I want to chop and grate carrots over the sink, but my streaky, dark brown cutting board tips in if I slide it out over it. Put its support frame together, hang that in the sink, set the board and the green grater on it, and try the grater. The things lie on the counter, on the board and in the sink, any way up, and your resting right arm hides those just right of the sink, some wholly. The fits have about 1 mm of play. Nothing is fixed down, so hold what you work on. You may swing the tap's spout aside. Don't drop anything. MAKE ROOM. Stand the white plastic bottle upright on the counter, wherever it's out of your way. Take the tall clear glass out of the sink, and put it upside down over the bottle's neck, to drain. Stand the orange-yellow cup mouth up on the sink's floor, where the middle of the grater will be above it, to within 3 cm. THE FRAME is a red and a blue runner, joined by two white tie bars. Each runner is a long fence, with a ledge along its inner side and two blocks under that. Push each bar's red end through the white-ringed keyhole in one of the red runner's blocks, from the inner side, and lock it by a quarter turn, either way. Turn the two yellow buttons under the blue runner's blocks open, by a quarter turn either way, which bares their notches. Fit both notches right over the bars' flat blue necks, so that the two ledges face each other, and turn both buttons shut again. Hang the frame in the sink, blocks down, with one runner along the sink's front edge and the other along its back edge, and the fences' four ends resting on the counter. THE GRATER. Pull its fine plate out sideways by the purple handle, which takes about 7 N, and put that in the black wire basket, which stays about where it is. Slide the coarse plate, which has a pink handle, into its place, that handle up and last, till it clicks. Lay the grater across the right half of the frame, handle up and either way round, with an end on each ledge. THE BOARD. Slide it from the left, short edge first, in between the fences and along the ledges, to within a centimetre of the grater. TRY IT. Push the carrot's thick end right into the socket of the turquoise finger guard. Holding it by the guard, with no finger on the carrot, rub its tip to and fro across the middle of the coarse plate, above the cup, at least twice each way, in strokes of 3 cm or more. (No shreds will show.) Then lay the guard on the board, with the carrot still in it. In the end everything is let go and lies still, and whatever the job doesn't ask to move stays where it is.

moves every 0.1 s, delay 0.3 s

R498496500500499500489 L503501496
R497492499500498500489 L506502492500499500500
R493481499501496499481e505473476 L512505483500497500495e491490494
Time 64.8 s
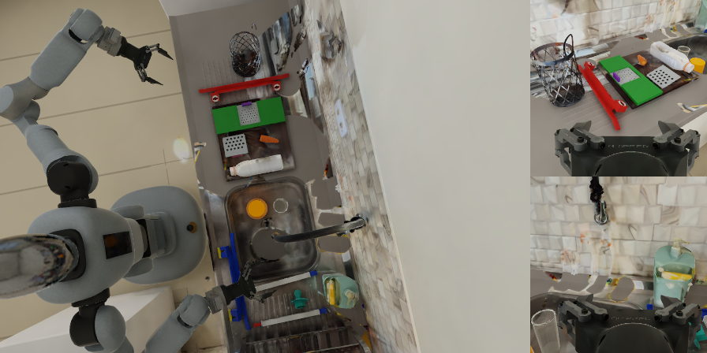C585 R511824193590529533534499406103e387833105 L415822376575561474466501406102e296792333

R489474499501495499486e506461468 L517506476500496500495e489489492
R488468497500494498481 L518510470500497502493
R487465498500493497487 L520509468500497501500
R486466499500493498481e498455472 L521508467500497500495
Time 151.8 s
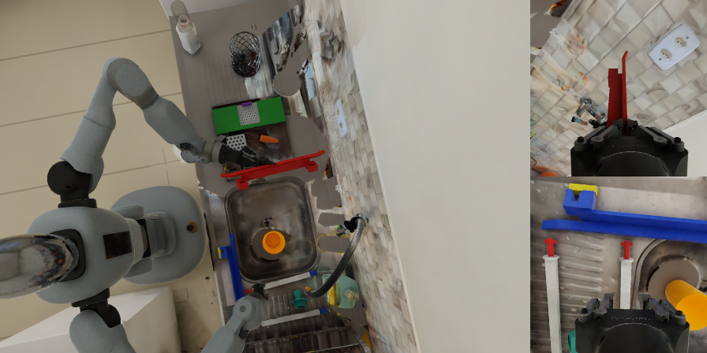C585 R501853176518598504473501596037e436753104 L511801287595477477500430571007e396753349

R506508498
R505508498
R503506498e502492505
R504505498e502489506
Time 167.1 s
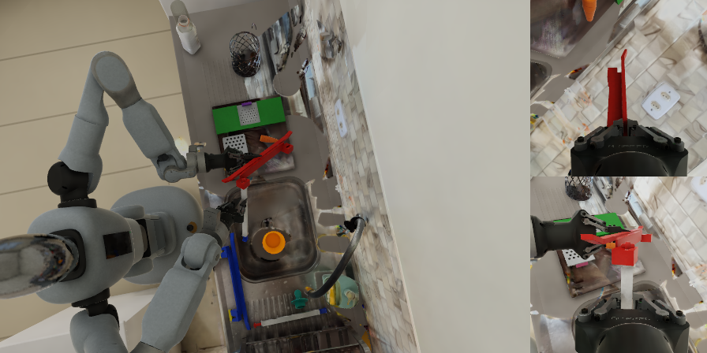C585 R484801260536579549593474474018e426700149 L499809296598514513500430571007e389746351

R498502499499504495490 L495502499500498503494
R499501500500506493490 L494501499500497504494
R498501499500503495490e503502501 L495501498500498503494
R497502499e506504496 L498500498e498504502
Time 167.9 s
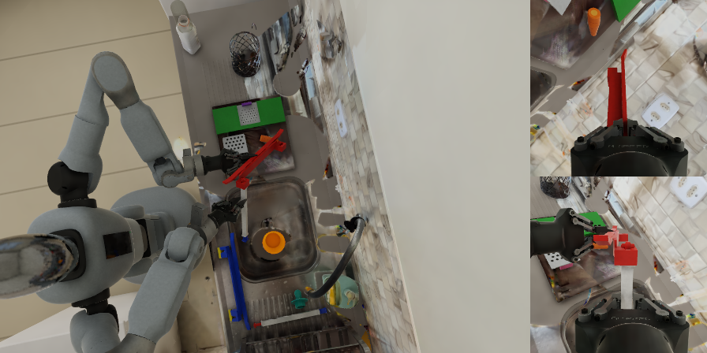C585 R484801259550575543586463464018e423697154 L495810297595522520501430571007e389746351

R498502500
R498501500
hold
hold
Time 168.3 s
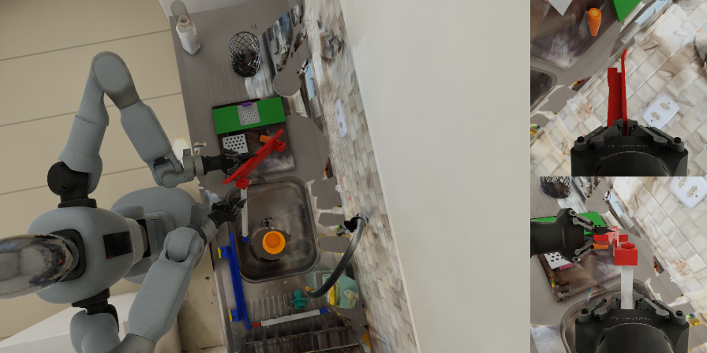C585 R484801259550574544586462465018e423697154 L495810297595522520501430572007e389747351

hold
R500501501500500500519
R500500501500500500519
R500500500500500500517
R501502497499501500506 L501498502
R501502497 L501498502
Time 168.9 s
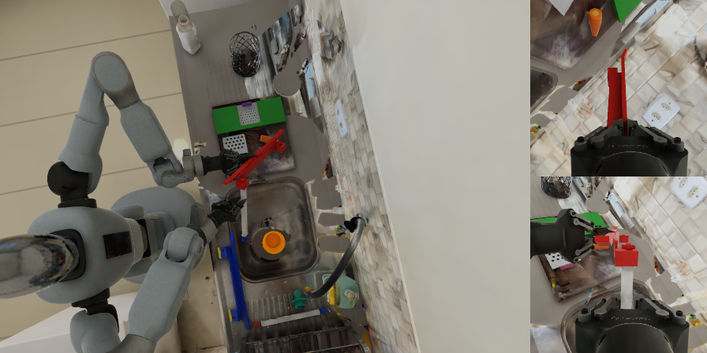C585 R484801260550574544586463465024e423697154 L495810296595522520502430572007e389747351

R501502498 L501498502
R501501498 L501499502
hold
R498497497
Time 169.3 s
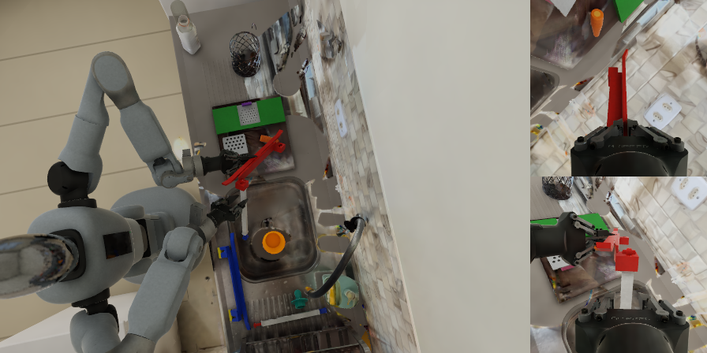C585 R483801260550574544586463465035e423697154 L495810296595523520502430572007e389747351

R496493496
R493490490
R491489486500501501500
R496496479501504502500
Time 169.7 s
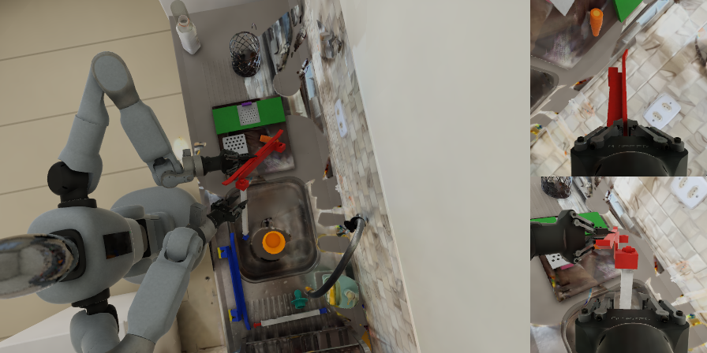C585 R483801259551574543586462465035e422697153 L495810296595522520502430571007e389747351

R501503475501506502500
R506511470500507503500
R507513469501507504500e502506482 Le497505503
R509515468501508504500 Le497506503
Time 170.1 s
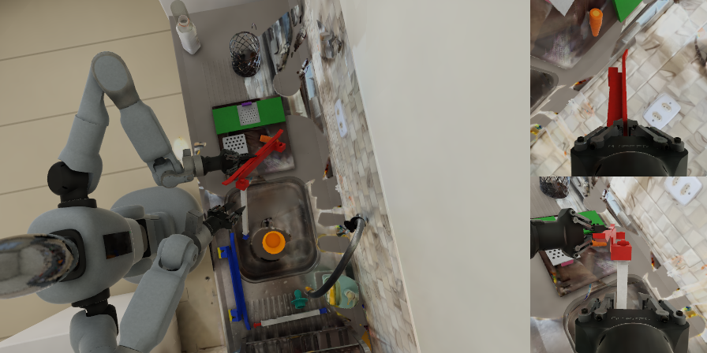C585 R482798253551575542585464461035e418696147 L495810296595522520501430571007e389747351

R509516468501508504500
R508516469501508504500
R508516469501508504500
R508516469501508504500
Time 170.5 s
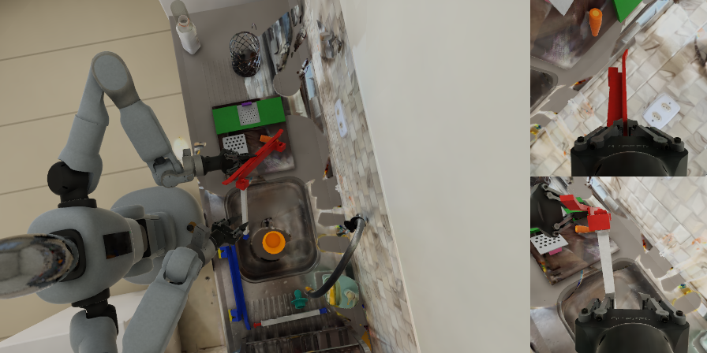C585 R485803240552577537582468452035e418698140 L495810297596522520501430572007e388748352

R509516469501508504500
R509516469501508504500e498503490
R508516469500508504500e497503491
R508515468500508504500
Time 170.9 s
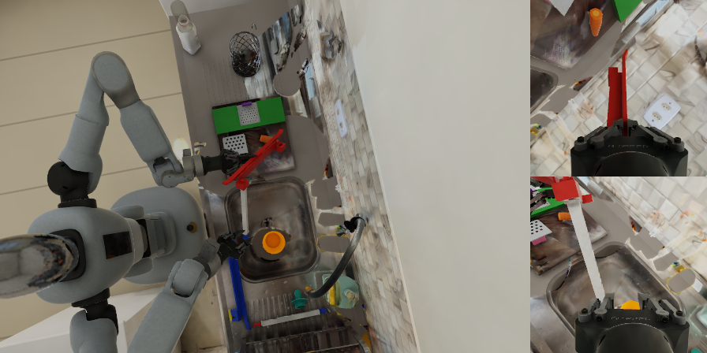C585 R489809228552579532577472443035e418700134 L495810296596522520501430572007e388748352

R509515469501508504500 Le497506503
R509516468501508504500 Le497506503
R509516468501508504500
R510515468501508504500 L500500496498499501494
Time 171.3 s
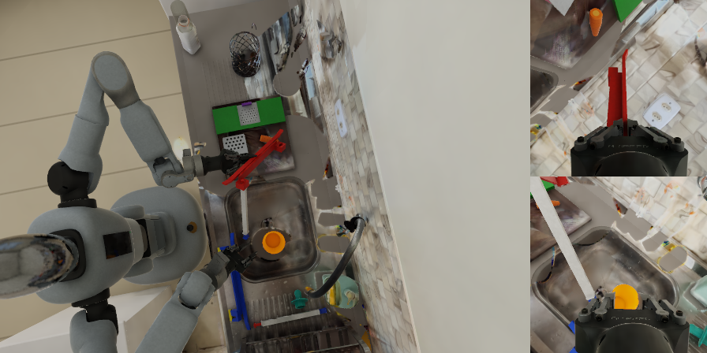C585 R492815215551582527572477435035e417702130 L495810296596522520501430571007e388748352

R511515469501508504500e499504492 L500500493496498503494
R512513469501509503500e499503494 L501499485493496506494
R513512468501509503500 L501499480491493509494
R514512468501509503500 L502496474489492509494
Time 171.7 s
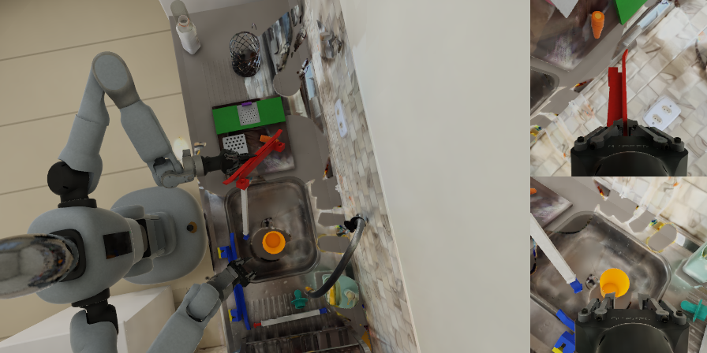C585 R495822201548585522565482426035e417706124 L495811296594525521502432574007e390748351

R514513468501509503500 L502496474489491510494
R513514468501508503500 L502497474488491510494
R513513468501508503500 L503496473488490509494
R513513468501509503500e502503498 L503495475489489508494e524469467
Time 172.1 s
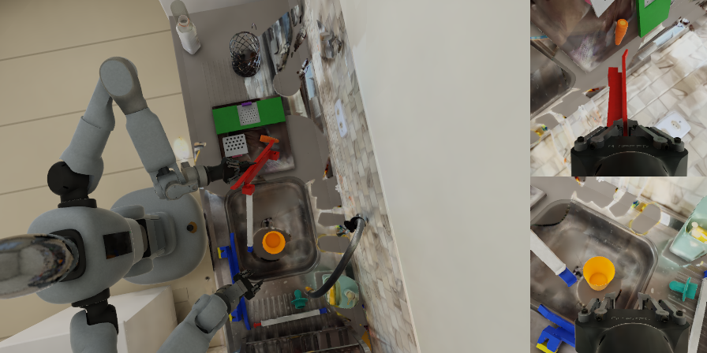C585 R498827190547586518558485420035e417707121 L494812289587541527502443582007e398744346

R513514468501509503500e503502500 L503495474489489508494e521464464
R513514467500508503500 L503494476490488508494
R513514467500509503500 L503496476489488509494
R513514467501509503500 L503497474488488508494e513480471
